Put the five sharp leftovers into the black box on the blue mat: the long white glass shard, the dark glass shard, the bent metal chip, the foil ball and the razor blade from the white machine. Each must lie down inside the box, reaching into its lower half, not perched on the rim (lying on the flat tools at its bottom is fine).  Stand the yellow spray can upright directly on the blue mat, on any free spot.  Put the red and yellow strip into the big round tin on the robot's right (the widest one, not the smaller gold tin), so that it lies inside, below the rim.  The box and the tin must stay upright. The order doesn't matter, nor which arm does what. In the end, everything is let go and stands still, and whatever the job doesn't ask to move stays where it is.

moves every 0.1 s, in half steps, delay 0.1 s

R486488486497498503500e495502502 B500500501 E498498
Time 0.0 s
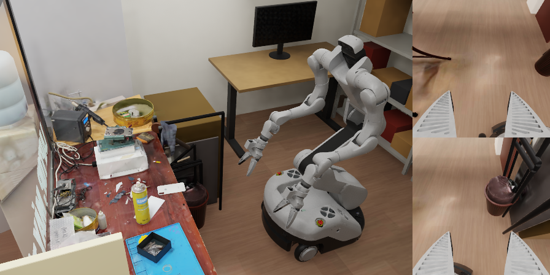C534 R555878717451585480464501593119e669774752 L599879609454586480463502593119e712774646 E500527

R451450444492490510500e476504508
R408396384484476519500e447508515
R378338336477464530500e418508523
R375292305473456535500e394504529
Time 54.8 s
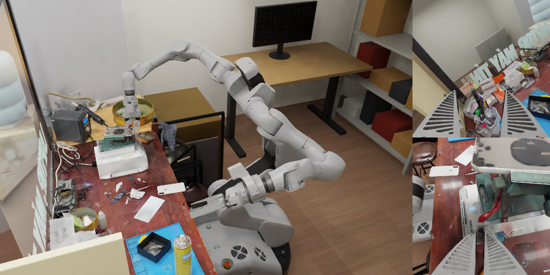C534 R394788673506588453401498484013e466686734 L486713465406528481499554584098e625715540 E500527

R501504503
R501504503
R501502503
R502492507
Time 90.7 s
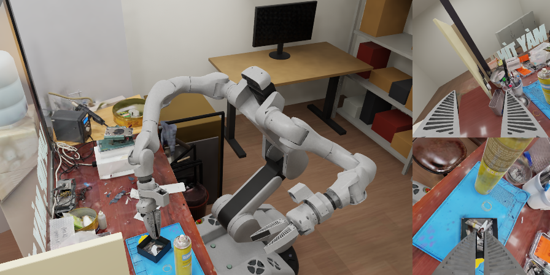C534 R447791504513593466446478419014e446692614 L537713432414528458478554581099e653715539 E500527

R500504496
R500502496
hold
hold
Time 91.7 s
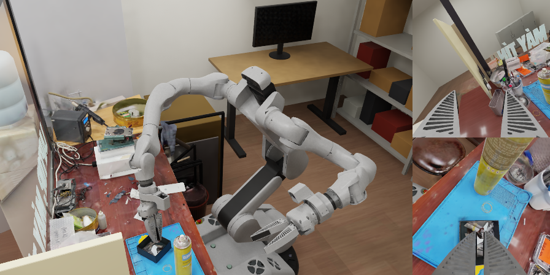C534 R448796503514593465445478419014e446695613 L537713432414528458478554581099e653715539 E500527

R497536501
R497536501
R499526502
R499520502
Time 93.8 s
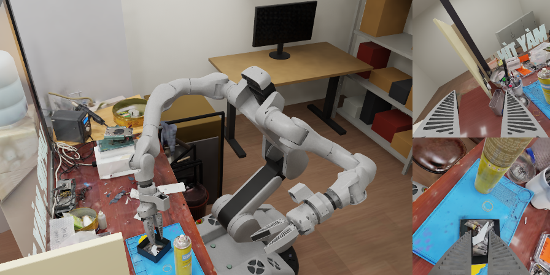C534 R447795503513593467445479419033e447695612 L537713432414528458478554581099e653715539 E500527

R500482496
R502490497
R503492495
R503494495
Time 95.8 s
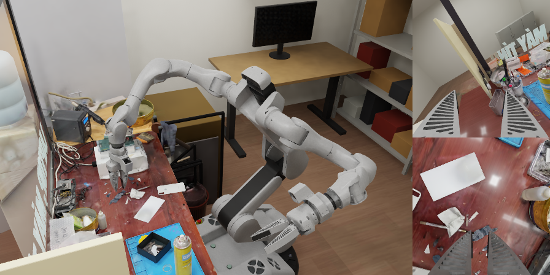C534 R392797588492600495426490433033e440679657 L537713432414528458477554581099e653715539 E500527

R528526670505518489500e536506614
R538524615500512488500e531512582
R530516560498506492500e521510549
R512506522e509504520
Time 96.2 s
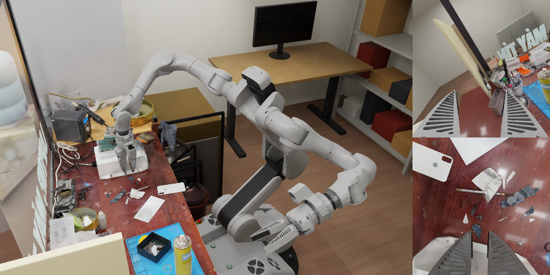C534 R396802620499600499418499443033e446679678 L537713432414528458478554581099e653715539 E500527

R503502507
hold
R501504503
R502504504
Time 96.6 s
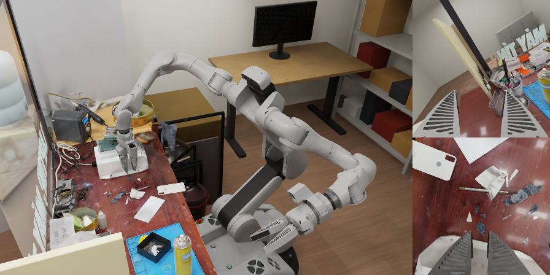C534 R397802622500600498418499443033e447680680 L537713432414528458478554581099e653715539 E500527

R502504504
R501504503
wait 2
R500514500
R500526500502502501500
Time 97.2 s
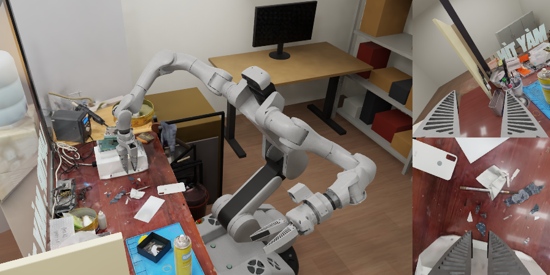C534 R398803622500600498418499443033e447680680 L537713432414528458478554581099e653715539 E500527

R500534500
R499532497
R501532498
R502532497e494526494
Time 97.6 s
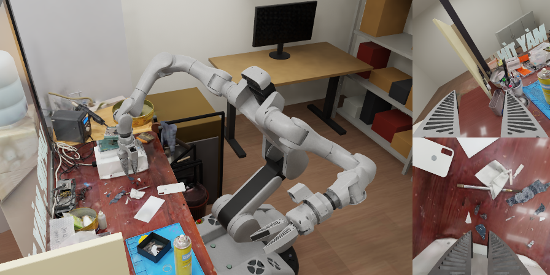C534 R397808622499600499418499443033e446682679 L537713432414528458478554581099e653715539 E500527

R502530497e493526496
R503532507
R500520504
R497512501
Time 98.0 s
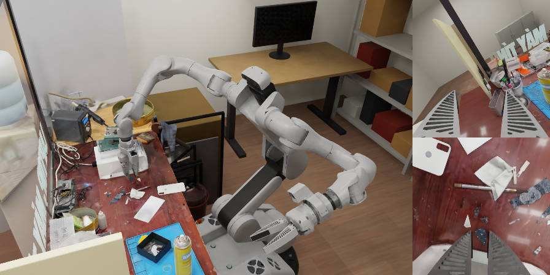C534 R398814622500600499418499443033e445685678 L537713432414528458478554581099e653715539 E500527

R497508498
R497508498
R498504496
R498502496
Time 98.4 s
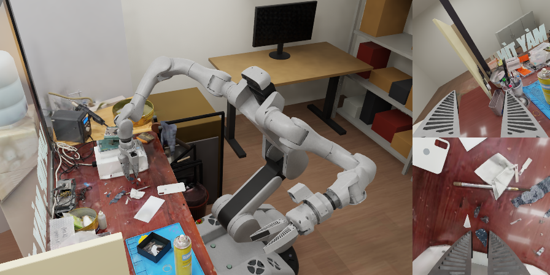C534 R398815622500600499417499444033e445686678 L537713432414528458478554581099e653715539 E500527

R498502496500502500495
R499502497500502500495
R498502499500502500494
R500502500500502500494
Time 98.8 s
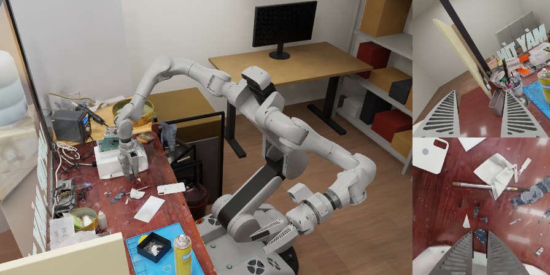C534 R397815622499600499417499444028e445686677 L537713432414528458478554581099e653715539 E500527

R500502500500502500495
R501502498500500500494
R501502498500500500495
R501502498500500500495
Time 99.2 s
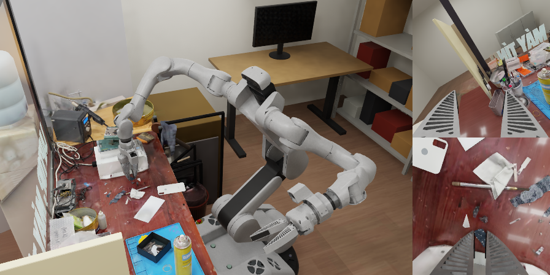C534 R397815622499600499417499444023e445686678 L537713432414528458478554581099e653715539 E500527

R501490498500500500507
R501478498
R500468500
R499466502
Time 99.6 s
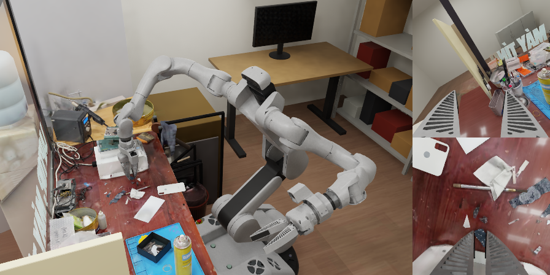C534 R398813622499600499417499444023e445685678 L537713432414528458478554581099e653715539 E500527

R497466501
R496466502
R498466503
R496466502
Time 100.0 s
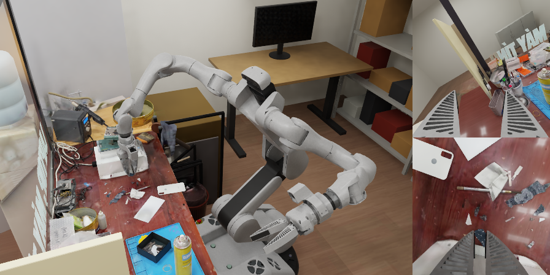C534 R398807622500600499417499444023e446683679 L537713432414528458478554581099e653715539 E500527

R496478502
R498490503
R500498504
R500498504
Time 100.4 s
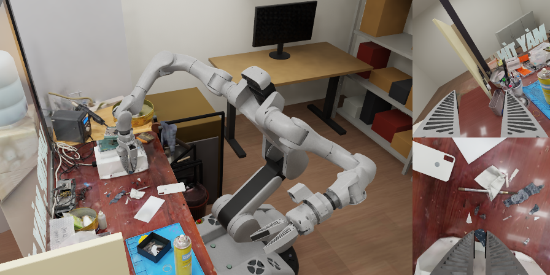C534 R398803621499600499417499444023e447681680 L537713432414528458478554581099e653715539 E500527

R500498504
R498498503
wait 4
R495498497e497498493
R481492481502498501500e489494476
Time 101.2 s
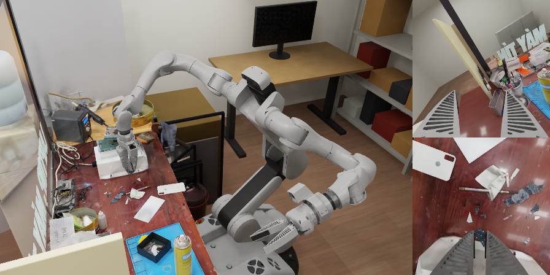C534 R397803622499600499417499444023e447681679 L537713432414528458478554581099e653715539 E500527

R471482453502494504500e479488451
R467478422502488504500e472486428
R469476388501484503500e469486404
R483480352499482502500e471492382
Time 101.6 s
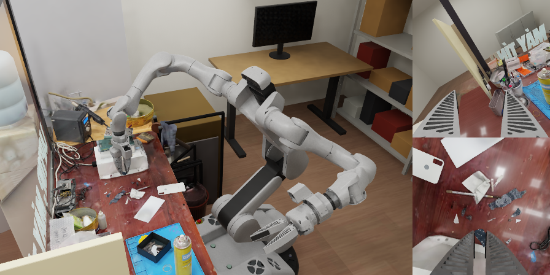C534 R390798611495600500420497440023e443678669 L537713432414528458478554581099e653715539 E500527

R506484316494478501500e477502365
R538492284492472497500e488512355
R575500263489470495500e501524346
R615508256487470491500e516536349
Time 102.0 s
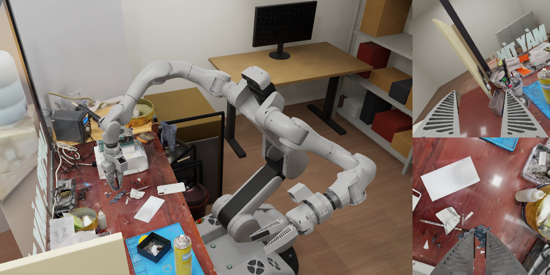C534 R391792572495600494430492429023e440678643 L537713432414528458478554581099e653715539 E500527

R650514261485468486500e529544357
R673516281485470483500e541548369
R679516313484474480500e544546390
R668512351486478481500e543542414
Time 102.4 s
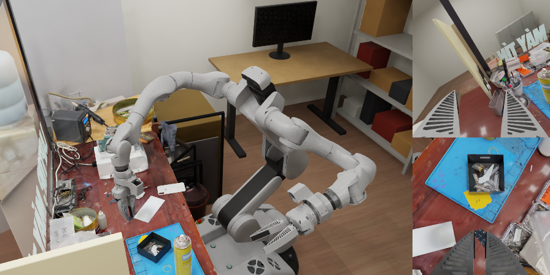C534 R419792526505598483445488418023e445685617 L537713432414528458478554581099e653715539 E500527

R638508391490482486500e536534435
R592508438495490490500e525524461
R545506474497496493500e511512483
R517504492
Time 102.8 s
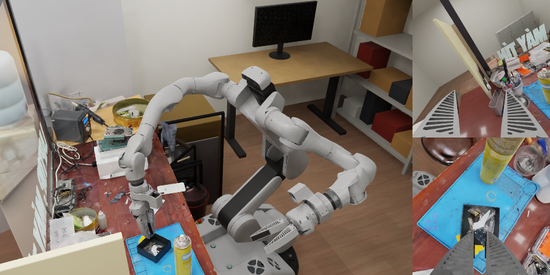C534 R440793507514597478452487413023e451690605 L537713432414528458478554581099e653715539 E500527

R510504495
R509504496
R509504496
R509502496
R507502497
R504502498
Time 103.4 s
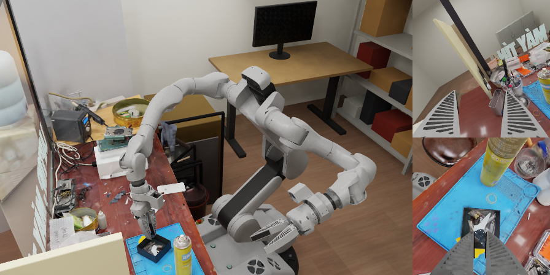C534 R442793507515596478453487413023e451691605 L537713432414528458478554581099e653715539 E500527

hold
hold
hold
R499512497
R499524497
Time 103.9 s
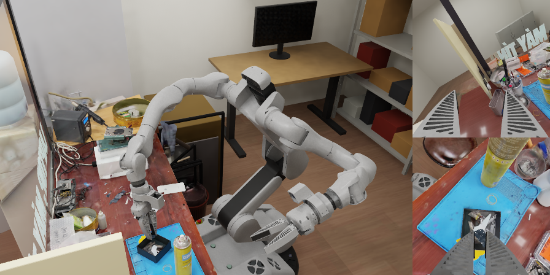C534 R442793506516596477452487413023e452691605 L537713432414528458478554581099e653715539 E500527

R501532498
R497534501
R494536501
R496536502
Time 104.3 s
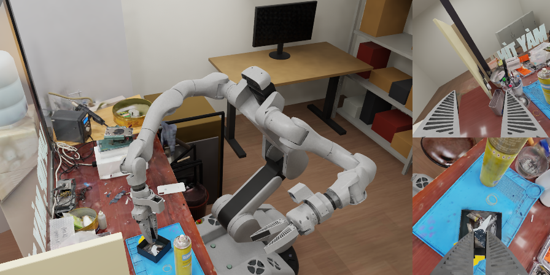C534 R443798505516596477452487413023e452695604 L537713432414528458478554581099e653715539 E500527

R495528504
R495522504
R495522504
R495516504502498501514
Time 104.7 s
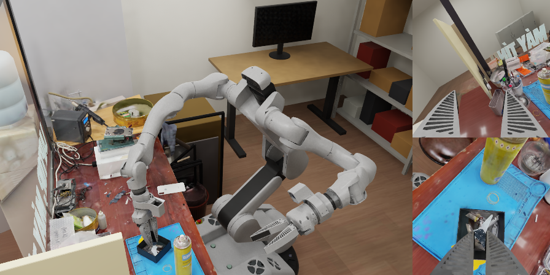C534 R443803505517596477452487413023e453699603 L537713432414528458478554581099e653715539 E500527

R494508506502498501510
R496506507502500501505
R496506507
R494504506
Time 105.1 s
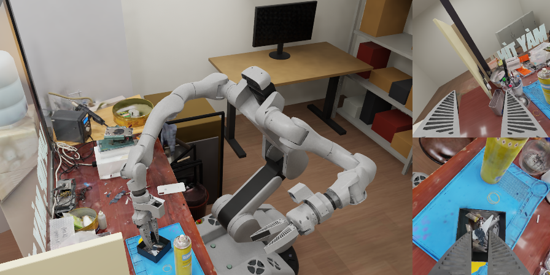C534 R443804505517596476452487413033e453700603 L537713432414528458478554581099e653715539 E500527

R494504506
R495490504502500501495
R496478502502500501495
R497468501
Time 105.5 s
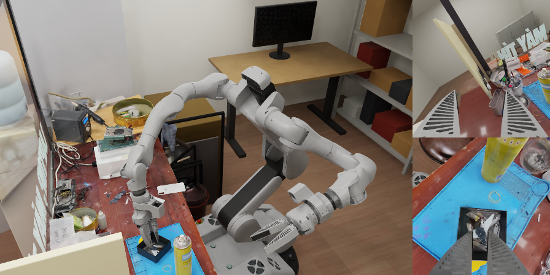C534 R443803506516596477452488413029e453699603 L537713432414528458478554581099e653715539 E500527

R499464497
R502462497
R502464497
R501464498
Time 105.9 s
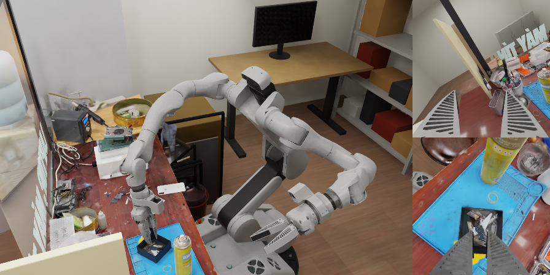C534 R442798506516596478453488413028e453695603 L537713432414528458478554581099e653715539 E500527

R501470498
R502482497
R504492498
R504494498
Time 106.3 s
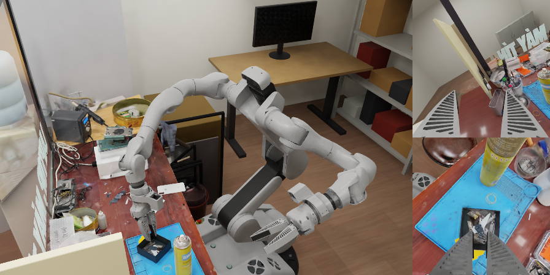C534 R442794506516596478453488413028e452693604 L537713432414528458478554581099e653715539 E500527

R505494496
R505494496
R504494498
R503498499
hold
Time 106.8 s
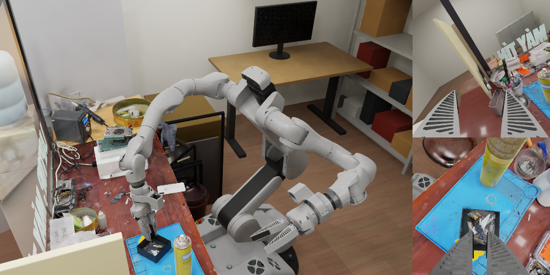C534 R442793506516596478452488413028e452692604 L537713432414528458478554581099e653715539 E500527

hold
R481500511501500503500e494498506
R430502550505500510500e480484528
R363504607510500521500e463466557
R315502662515500529500e452448590
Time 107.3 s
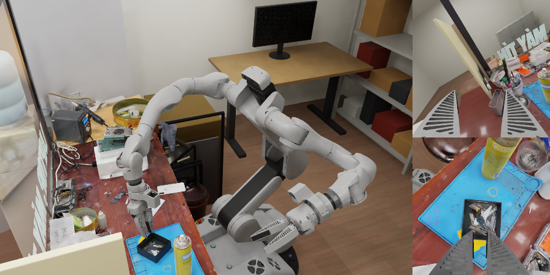C534 R434794513512597480453488413028e449690608 L537713432414528458478554581099e653715539 E500527

R299494709517500530500e449438620
R318492747518500524500e456434643
R361496765516500515500e470440657
R416504760513498506500e488450663
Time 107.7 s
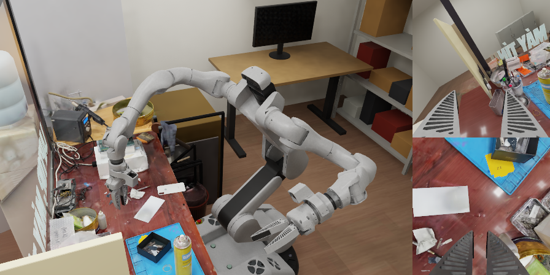C534 R397795558494600494456492411028e441679631 L537713432414528458477554581099e653715539 E500527

R474516737508498498500e504466660
R522524695503498492500e517480644
R552528645499496487500e522492621
R557524593494496487500e523502591
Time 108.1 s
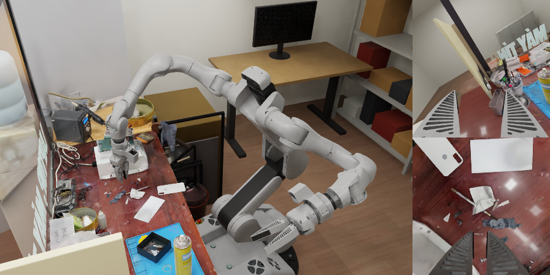C534 R394800604496600501457499410028e442673660 L537713432414528458478554581099e653715539 E500527

R540516549495496492500e515504555
R516506515e507502523
R503502502
R499502502
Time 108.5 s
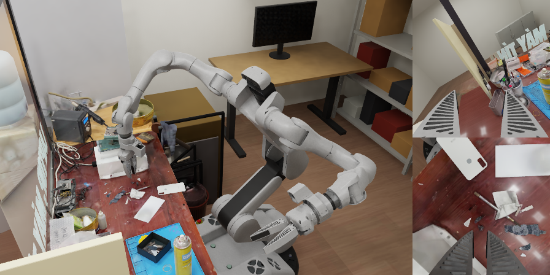C534 R401803614501600499458500409028e445673671 L537713432414528458478554581099e653715539 E500527

hold
R498502503
hold
hold
